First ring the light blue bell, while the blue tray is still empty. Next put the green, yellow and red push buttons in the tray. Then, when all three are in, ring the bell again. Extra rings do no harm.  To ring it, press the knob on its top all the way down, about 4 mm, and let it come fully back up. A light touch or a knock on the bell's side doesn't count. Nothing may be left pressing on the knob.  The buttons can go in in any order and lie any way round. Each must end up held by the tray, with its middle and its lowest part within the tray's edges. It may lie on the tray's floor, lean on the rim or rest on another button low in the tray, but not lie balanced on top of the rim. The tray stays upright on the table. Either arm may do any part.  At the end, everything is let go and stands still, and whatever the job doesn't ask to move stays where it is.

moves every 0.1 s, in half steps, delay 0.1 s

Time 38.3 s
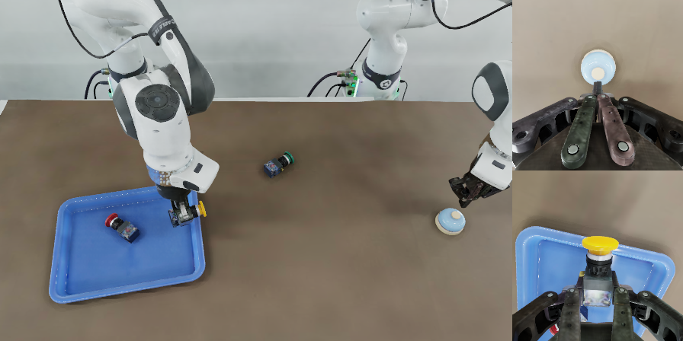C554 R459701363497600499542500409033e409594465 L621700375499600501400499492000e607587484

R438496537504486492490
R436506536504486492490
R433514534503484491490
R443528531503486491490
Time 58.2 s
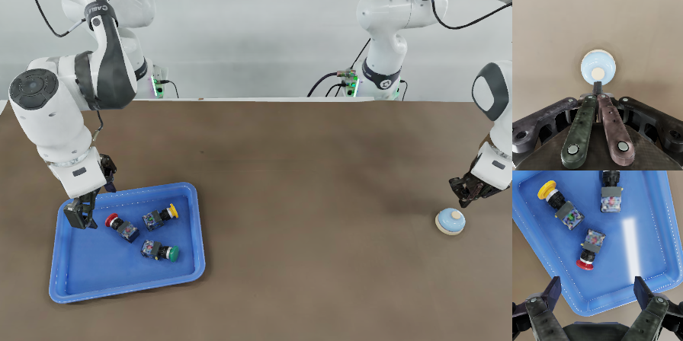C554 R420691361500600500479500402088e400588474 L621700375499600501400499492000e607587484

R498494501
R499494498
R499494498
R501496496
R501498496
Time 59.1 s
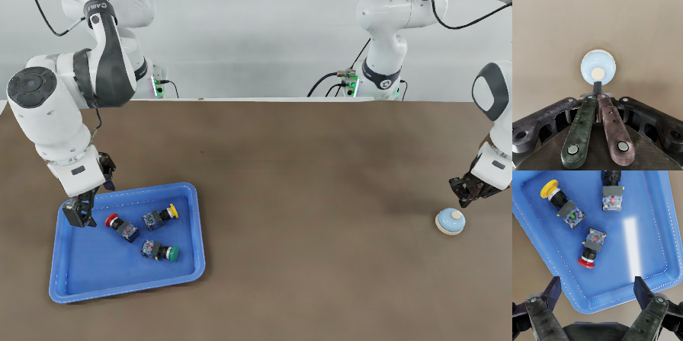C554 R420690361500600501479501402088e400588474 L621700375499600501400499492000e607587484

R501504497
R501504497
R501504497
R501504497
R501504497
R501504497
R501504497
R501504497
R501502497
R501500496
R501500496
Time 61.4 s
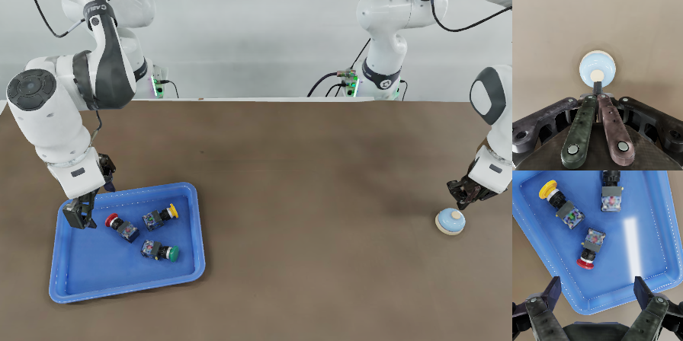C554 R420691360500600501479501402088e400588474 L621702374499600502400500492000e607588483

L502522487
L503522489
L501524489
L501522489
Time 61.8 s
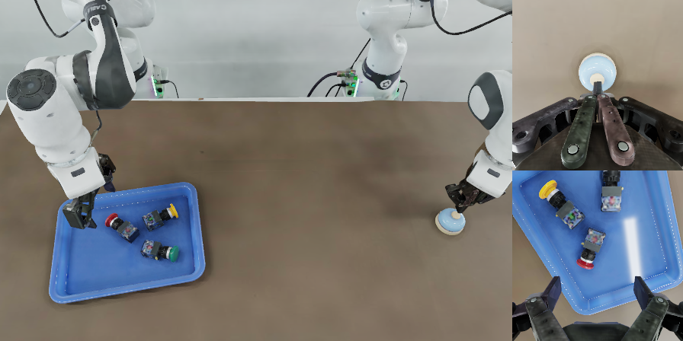C554 R420691360500600501479501402088e400588474 L621704374499600502400500492000e608589481

L501522491
L501524491
L502522493
L502524493
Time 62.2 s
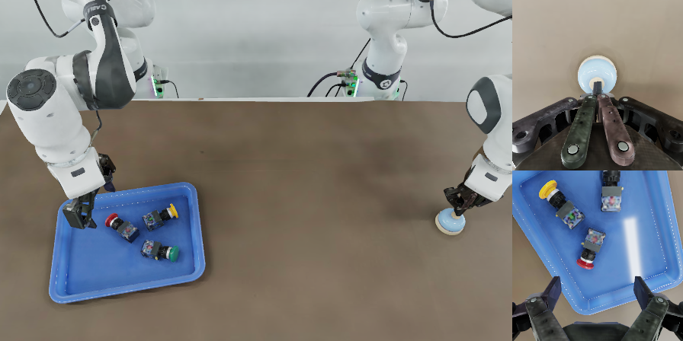C554 R420691360500600501479501402088e400588474 L621707373499600502400500492000e608589480

L501524496
L501522496
L501524497
L501524497
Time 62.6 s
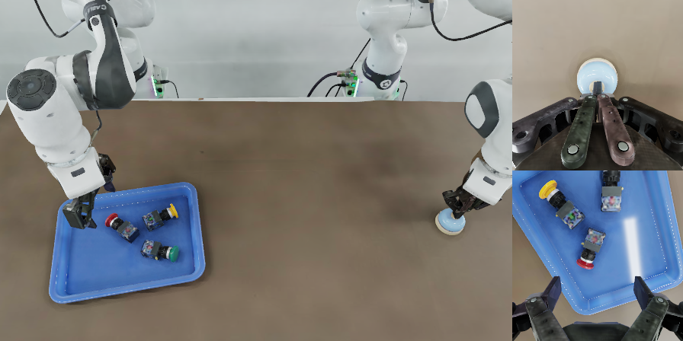C554 R420691360500600501479501402088e400588474 L621709373499600502400500492000e608590479

L501524497
L502528499
L500534500
L501538502
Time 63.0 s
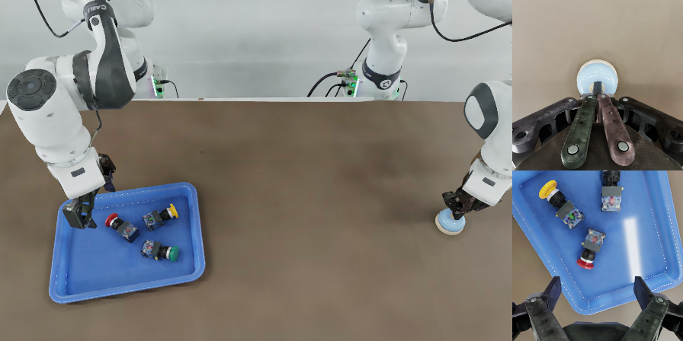C554 R420691360500600501479501402088e400588474 L621710372500600501400500492000e608590478

L501544502
L500500500500500500500
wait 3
L500480500
L500458500
L500424500500500500540
L501396502500500500540
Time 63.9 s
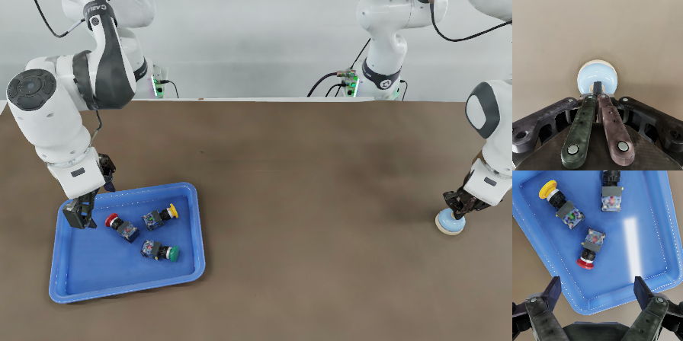C554 R420691360500600501479501402088e400588474 L621707371499600502400500492002e608590479

L500410506498500501540
L499436509498500501540
L497468511498500501540
L497488511498500501540
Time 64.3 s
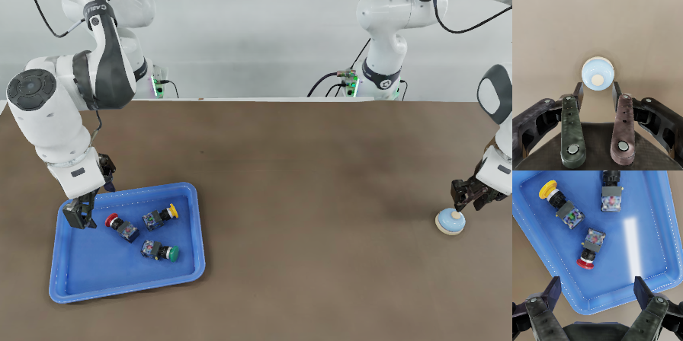C554 R420691360500600501479501402088e400588474 L621697371500600502400500492048e608588482

L497496511498500501534
L497496511498500501521
L497496511498500501509
L497496509
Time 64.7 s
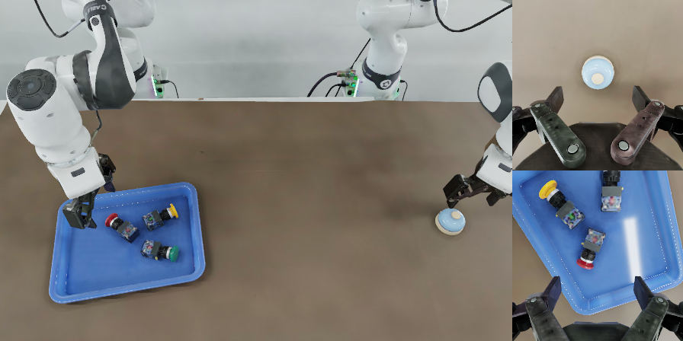C554 R420691360500600501479501402088e400588474 L621696371500600502400500492088e607588482

L499496509
L498496507
L499496503
hold
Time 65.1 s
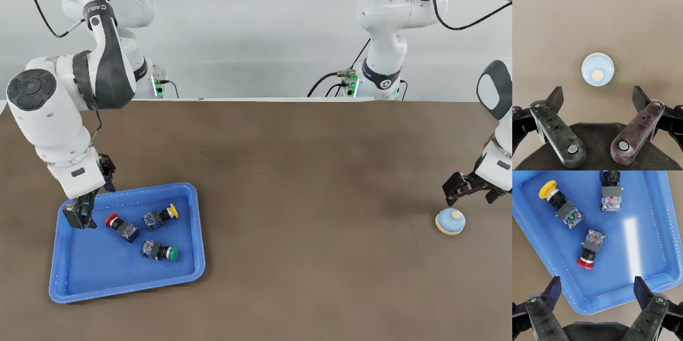C554 R420691360500600501479501402088e400588474 L621696372500600502400500492088e607588483

L499500496
L499502496
L499504496
L499502496
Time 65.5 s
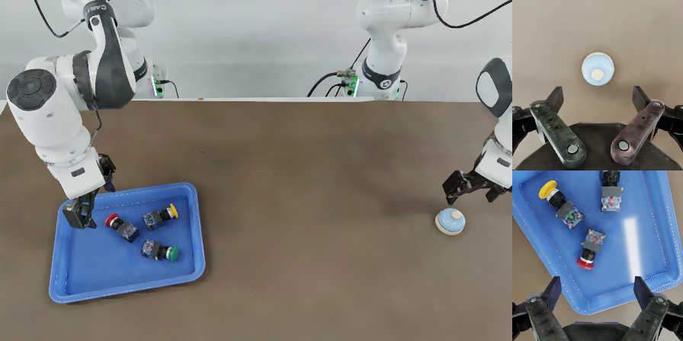C554 R420691360500600501479501402088e400588474 L621695373500600501400500492088e607587484

L499502496
L499502496
L499502496
L499502496
L499502496
L499502496
L501502496
L501502496
L501502496
L501502496
L501502496
L501502496
L501502496
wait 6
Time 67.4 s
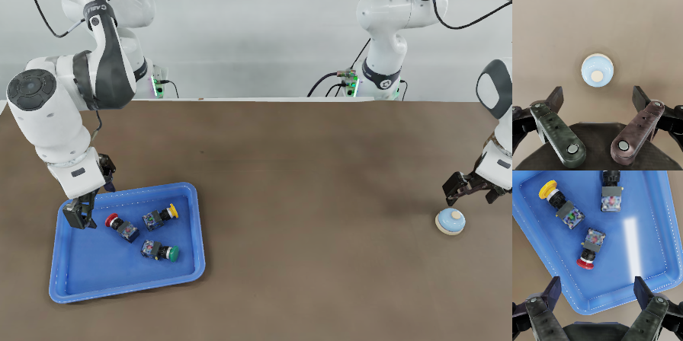C554 R420691360500600501479501402088e400588474 L621696372500600501400500492088e607588484

done
